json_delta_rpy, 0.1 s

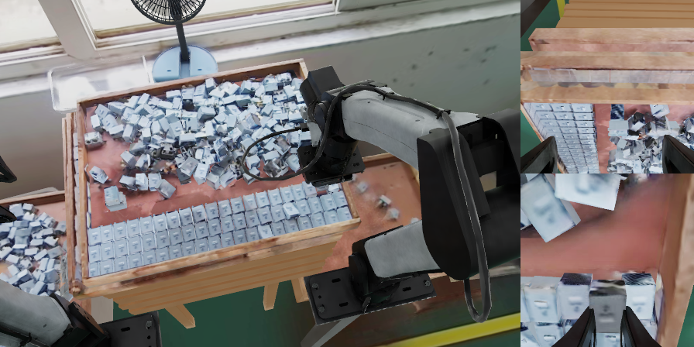R 202 -206 39, 5 0 -100, 0 -100 0, 19. L 235 313 138, 0 -35 -94, 100 2 -1, 68. Camera -116 -6 737, 45 -11 -88, -22 -97 1

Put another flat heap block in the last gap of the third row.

{"right": {"position": {"x": 0.0, "y": -0.1, "z": -0.5}, "grip": 0.06}, "left": {"grip": 0.70}}
